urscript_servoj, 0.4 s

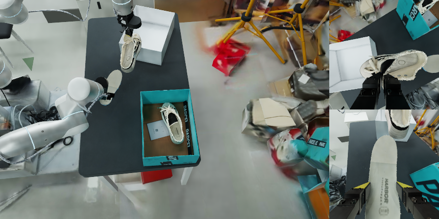R joints -93 86 -19 116 -73 37 35, 665 -182 175, 12 44 -89, 97 -25 0, 56. L joints 104 54 -16 91 81 -7 -99, 808 137 307, 3 4 -100, -49 -87 -5, 6. Camera 937 -920 1392, 3 46 -89, 100 -7 0
servoj([-1.6188, 1.5080, -0.3286, 2.0167, -1.2727, 0.6398, 0.6121]) # right
rq_move(85) # right
servoj([1.8235, 0.9473, -0.2733, 1.5854, 1.4171, -0.1212, -1.7237]) # left
rq_move(236) # left

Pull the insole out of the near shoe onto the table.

rq_move(205) # right
servoj([1.8040, 0.8941, -0.2154, 1.1679, 1.4696, -0.1100, -1.3500]) # left
rq_move(255) # left
